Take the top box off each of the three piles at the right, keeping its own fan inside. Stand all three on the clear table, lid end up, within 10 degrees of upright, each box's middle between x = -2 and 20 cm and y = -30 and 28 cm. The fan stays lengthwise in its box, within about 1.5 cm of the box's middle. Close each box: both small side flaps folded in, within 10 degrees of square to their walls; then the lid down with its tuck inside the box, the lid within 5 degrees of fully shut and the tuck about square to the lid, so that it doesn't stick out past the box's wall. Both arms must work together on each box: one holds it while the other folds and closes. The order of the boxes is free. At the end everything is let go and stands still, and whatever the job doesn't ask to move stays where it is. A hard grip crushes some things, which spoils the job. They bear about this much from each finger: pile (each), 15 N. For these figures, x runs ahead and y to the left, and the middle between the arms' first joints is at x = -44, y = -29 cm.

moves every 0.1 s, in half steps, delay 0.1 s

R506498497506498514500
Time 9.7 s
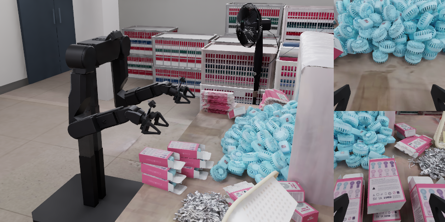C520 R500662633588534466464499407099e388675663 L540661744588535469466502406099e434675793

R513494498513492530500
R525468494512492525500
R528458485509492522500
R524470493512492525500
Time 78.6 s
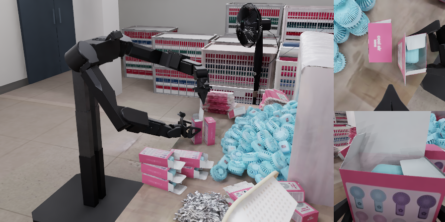C520 R546693716593500537537500407079e452652654 L554663727508593464402502481000e510607810

hold
hold
R500492500500500500507
R500486500
R499482501
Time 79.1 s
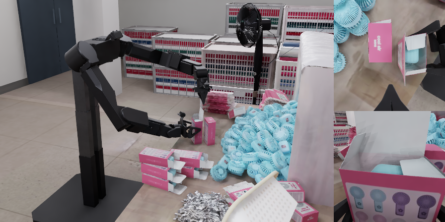C520 R546693717593501537537500407078e452652654 L554663727508593464402502481000e510607810

R499474504
R500474497
R501472496
R503474497
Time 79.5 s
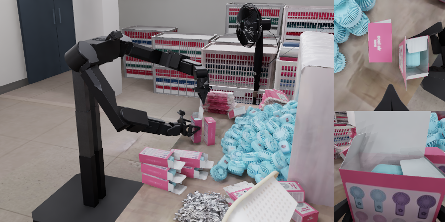C520 R545691718593502538538501407078e452652653 L554663727509593464402502481000e510607810

R504478499
R504482499
R506484497
R506484497
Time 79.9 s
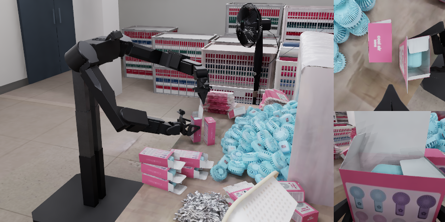C520 R545690718593502538538501407078e452652652 L554663727509593464402502481000e510607810

R506484497
R504486496
R506488494
R507490496
R504492499
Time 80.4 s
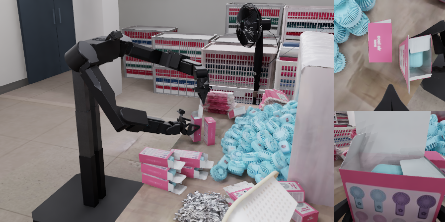C520 R545689718592501538538501408078e452652652 L554663727509593464402502481000e510607810

hold
hold
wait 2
L499502499504498501500
L494506497509496506500
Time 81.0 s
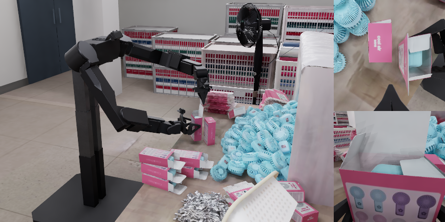C520 R545688717592501538538501408078e452652652 L554663727509593464402501480000e510607810

L482504493506498503500
L474504495
L466506498
L472506498
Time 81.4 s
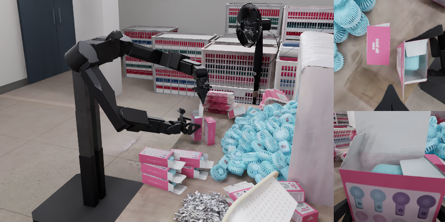C520 R545688717592501538538501408078e452652652 L553662725509593465402501478000e511607809

L475512506
L478514509
L475512509
L473512507
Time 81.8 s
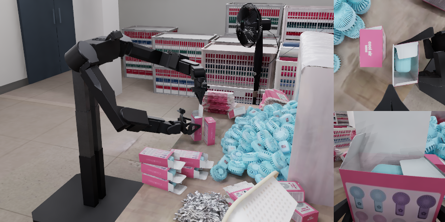C520 R545688717592501538538501408078e452652652 L550661723508593465402501479000e510608809

L473512507
L479512507
L486510509
L490510510
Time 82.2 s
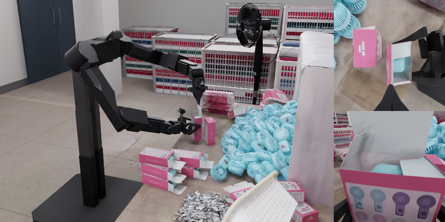C520 R545688717592501538538501408078e452652652 L547662723508593465402500479000e510608810

L492510511
L490510510
L492510511
L494508509
L496506504
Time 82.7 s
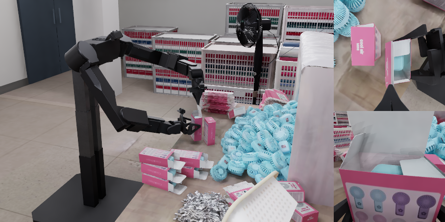C520 R545688717592501538538501408078e452652652 L546662724507594466402500479000e509609811

L497502503
L497502503
hold
hold
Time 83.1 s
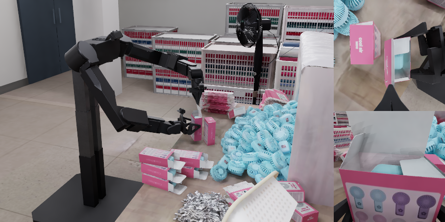C520 R545688717592501538538501408078e452652652 L546663724507594466402500479000e509609811

hold
L490502499
L480504497
L475504498
L477502495
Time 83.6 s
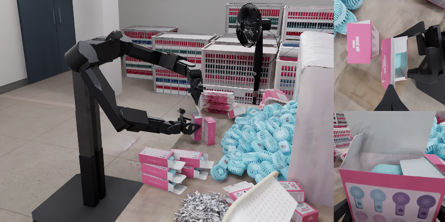C520 R545688717592501538538501408078e452652652 L544663724508594466402500478000e509609812

L483504495
L484508496
L487516499
L489522500
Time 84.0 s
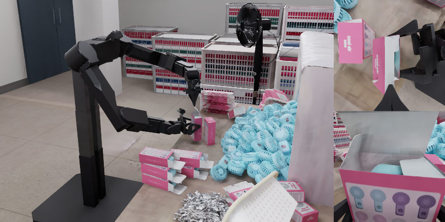C520 R545688717592501538538501408078e452652652 L540665724508594467402500479000e508611812

L494524500
L494526500
L500524500
L506522500
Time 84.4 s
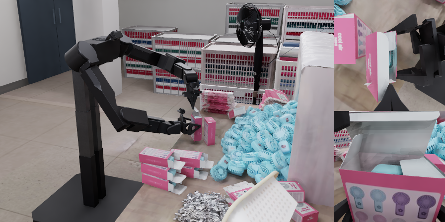C520 R545688717592501538538501408078e452652652 L539669724507594467402500479000e508612812

L507498498
L508478500
L514472494
L520474491
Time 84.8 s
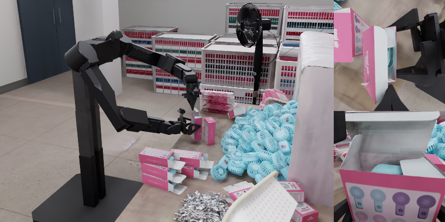C520 R545688717592501538538501408078e452652652 L539671725507595468402500479000e507613812

L528486491
L532500492
L528528494
L518546487
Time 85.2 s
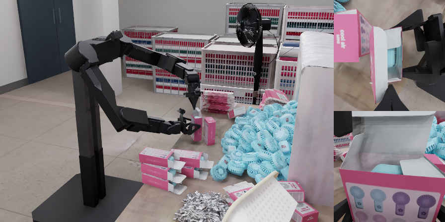C520 R545688717592501538538501408078e452652652 L542670725507594468402500480000e508612812

L507546487
L497546494
L500520494
L501506496
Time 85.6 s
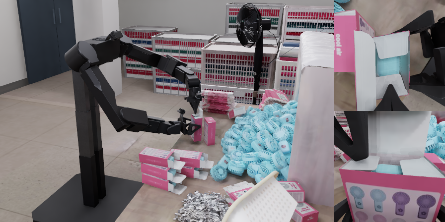C520 R545689717593501538538501407078e452652651 L543676723508594466402501479000e508615809

L494478492
L488450486
L494420477
L504400470494504497500
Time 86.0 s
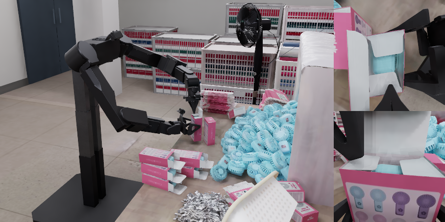C520 R545688717592501538538501408078e452652651 L540674723506595470402499478000e508614809

L514424477493502496500
L510464484494500494500
L501492493
L497494494
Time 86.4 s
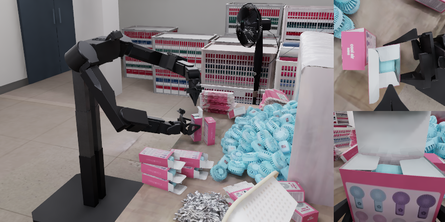C520 R545689717592501538538501408078e452652651 L542662720508594467402501479000e510610809

L499496496
L499496496
L500498497
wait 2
L528494502496500501500
L554490508490500502500
L578504517492492500500
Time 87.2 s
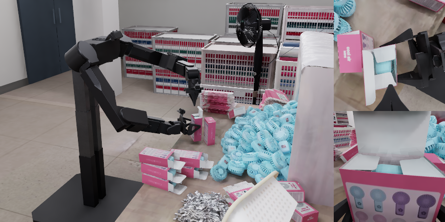C520 R545688717593501538538501407078e452652651 L542663720506594465401500483000e510610809

L579512516491490497500
L543524508493492499500
L511532500496494499500
L482524493
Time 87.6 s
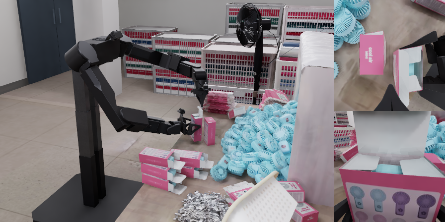C520 R545688717593501538538501407078e452652651 L552665721508591459402499479000e510610808

L463520492
L459512488
L463514489
L472524498
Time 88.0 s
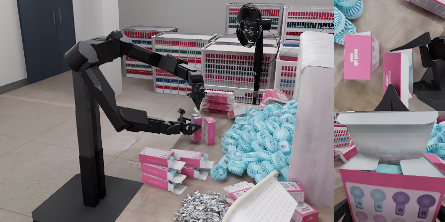C520 R545688717593501538538501407078e452652651 L546669719508591459402499478000e509613809

L477528500
L487530504
L489534506
L494532506
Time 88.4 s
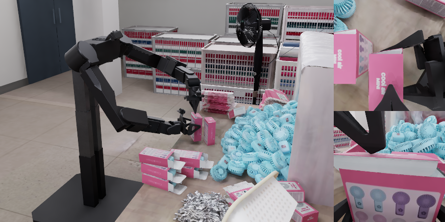C520 R545688717593501538538501407078e452652651 L542674718508590458402499479000e508616809

L500528506
L500522506
L500518511e494512500
R500512506 L500502514501498501500
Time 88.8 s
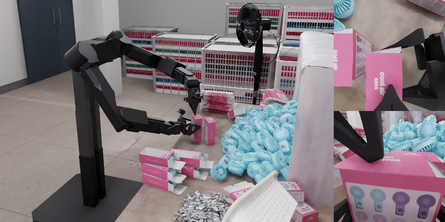C520 R545689717593501538538500407078e452652651 L542675718509590456402500479000e507617810

R497524509 L500486514496498501500
R499528507 L496472524490500499500
R497530503 L494464541487498496500
R496530499 L494466550489498497500
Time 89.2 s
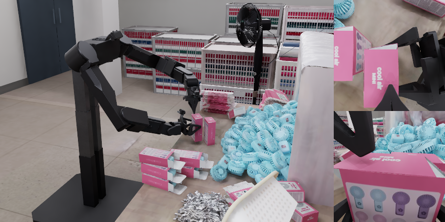C520 R546689717593498538538500407078e453652653 L541673721509588453402500480000e505617813

R494528500 L488476541490500499500
R494524503 L491484533493500499500
R493520504 L491486527494500500500
R493518504 L498486523496498499500
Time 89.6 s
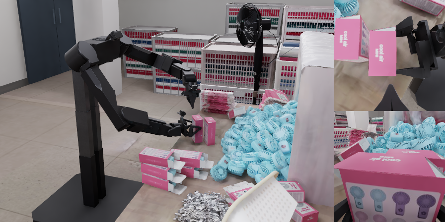C520 R546691716593499537537500407078e453652653 L539669729510585448402499479000e501615822

R493518504 L499488518496498499500
R494518503 L497490517
R494518503 L497492517496500499500
R494516503 L499490516
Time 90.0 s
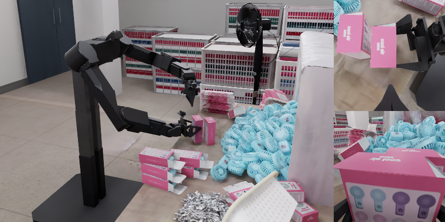C520 R546691716593499537537500407078e453652654 L538667732511583446402500479000e499613826

R496510501 L499492518497498500500
R500504500 L500492511
R500502500499500501522 L500496508
R501500499500500500522 L500498503
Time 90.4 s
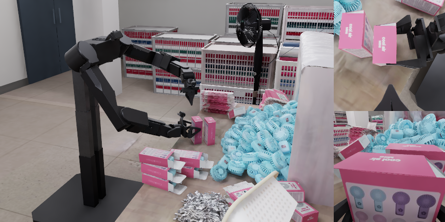C520 R546693716593500537537500407082e452652654 L538666734512583445402500479000e497612828

R500498500500500500514 L501498501
L503496503
L503496503
L503498503
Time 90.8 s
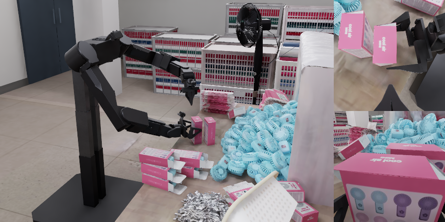C520 R546693716593500537537500407098e452653654 L538666734511582445402499479000e497612829

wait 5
R484498490
R467496482
R444494468502500507500
R430496460500502514500
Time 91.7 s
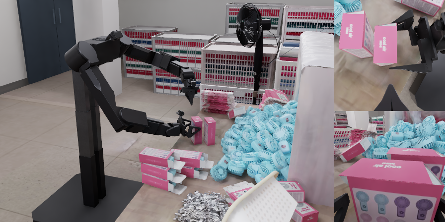C520 R543691715593501537537501407098e450653650 L538666734512582444402499479000e497612829

R447486477503500508500
R462474491506502514500
R469472486506506525500
R460456472509506525500
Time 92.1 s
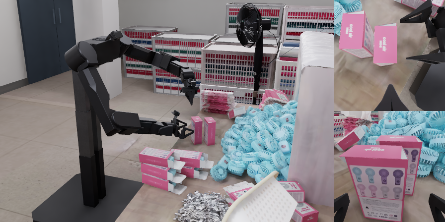C520 R534690709593514534534504406098e442653640 L538666734512582444402499479000e497612829

R464458443506510525500
R465454438505508521500
R468446447506504514500e458484445
R471444447504504513500e458482448
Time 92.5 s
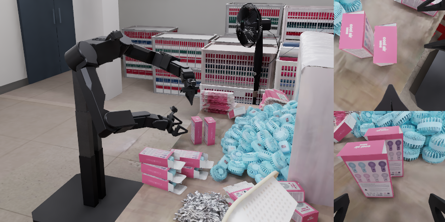C520 R526685699590532529527512404098e436650629 L538666734512582444402499479000e497612829

R481458454504506507500
R473468459503504511500
R470470451503506520500
R472456442503506514500
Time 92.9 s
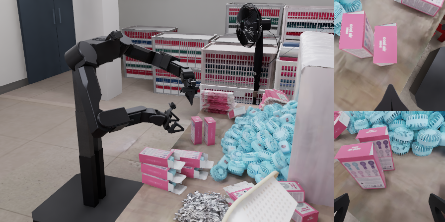C520 R520679690586542527522517404098e431646621 L538666734512582444402499479000e497612829

R476450438503508514500
R478446440503508517500
R484448451503506511500
R484450445500506511500e474470466
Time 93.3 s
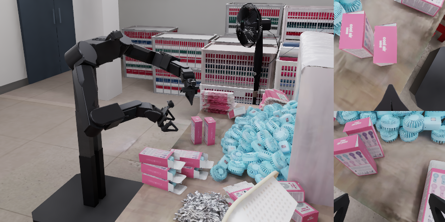C520 R514674679580555524514521403098e425640613 L538666734512582444402499479000e497612829

R478458440502506518500
R485460446503508511500
R488462441500508511500
R484464439502506518500
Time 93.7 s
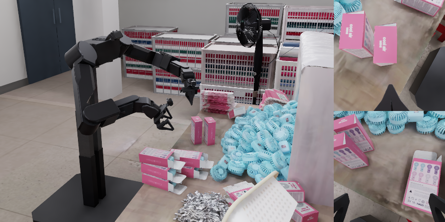C520 R508669669572565522507524403098e420634606 L538666734512582444402499479000e497612829

R492462439499508513500
R495466434499510513500
R486472437502508518500
R492472439499508513500
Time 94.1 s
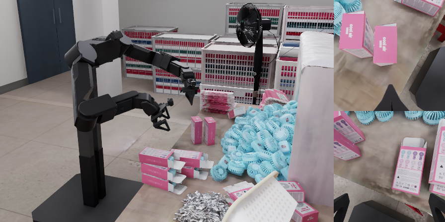C520 R504666659562576520500526404098e417627601 L538666734512582444402499479000e497612829

R496472429499508513500
R493482429502508518500
R502482424497512514500e480476486
R500486417497514517500e481476488
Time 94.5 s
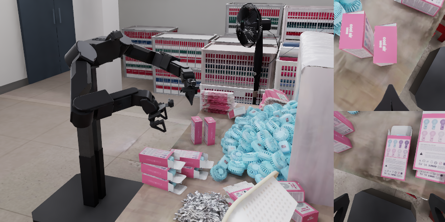C520 R501663649551584519493527404098e414620597 L538666734512582444402499479000e497612829

R496490421500510520500
R500490428499510516500
R504484415497514514500
R496488421502512521500
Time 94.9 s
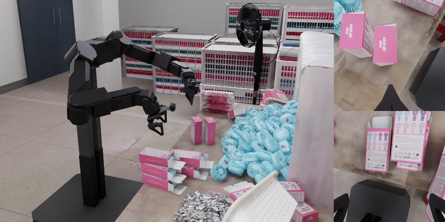C520 R498663637540590518485525404098e411615595 L538666734512582444402499479000e497612829

R500488425499512516500
R499490421497512514500
R492494422500510517500
R493492410499514518500
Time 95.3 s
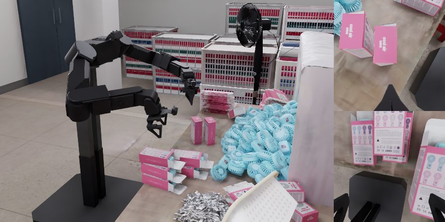C520 R497661626528594517479524405098e411610593 L538666734512582444402499479000e497612829

R489496405499514524500
R492500414500514525500
R498500436499512516500
R499506455500510511500e517468497
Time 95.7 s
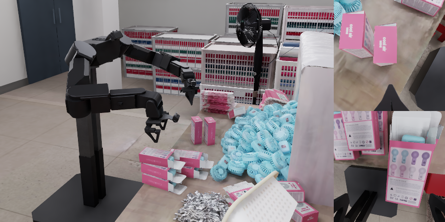C520 R494661611513598516469520407098e412606592 L538666734512582444402499479000e497612829

R497512463502508516500e523466497
R499518463497508511500
R504526479497506503500
R500526494
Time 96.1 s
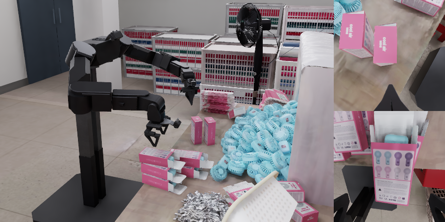C520 R494664606507599516464517408098e414602592 L538666734512582444402499479000e497612829

R499528501
R499530504e513490501
R499528504e514486500
R500514494
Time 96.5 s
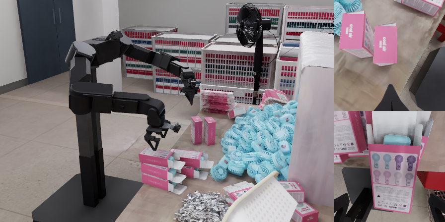C520 R493669607505598517464517408098e415602592 L538666734512582444402499479000e497612829

R510504490
R507508496
R507510498
R504508501
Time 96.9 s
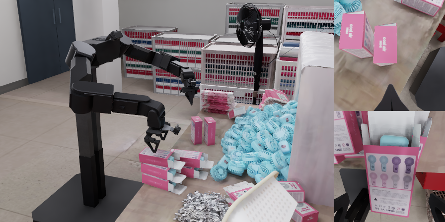C520 R493671606506599516464517408098e416601593 L538666734512582444402499479000e497612829

R503508500e508492500
R500506497e506490500
R501498493
R508492491
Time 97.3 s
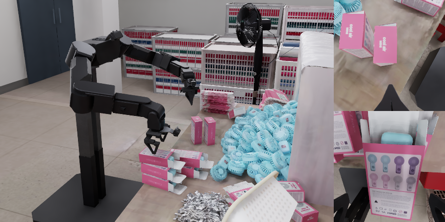C520 R493673608504599516465517408098e417601593 L538666734512582444402499479000e497612829

R507494490
R506494491
R504496496
hold
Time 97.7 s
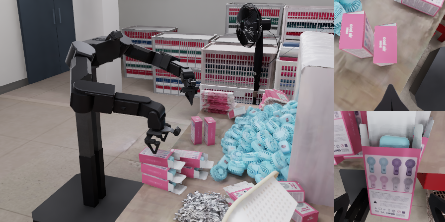C520 R494672607505599516464517408098e417601593 L538666734512582444402499479000e497612829

hold
hold
R503518506
R504534510501500499500
R502552516
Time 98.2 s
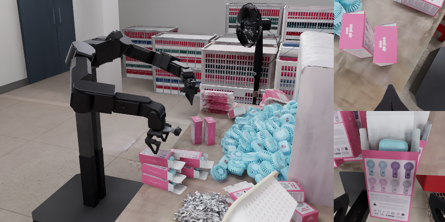C520 R495672606508599515464517408098e418601593 L538666734512582444402499479000e497612829

R493562518503500506500
R489546514503500506500
R490538510
R492538509
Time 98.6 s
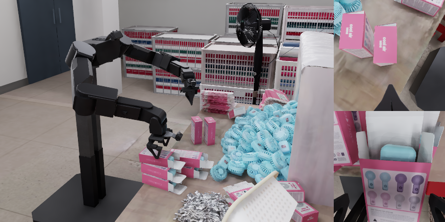C520 R496679607508598516464517408098e420604594 L538666734512582444402499479000e497612829

R490544510
R490534513
R490530510
R490530507
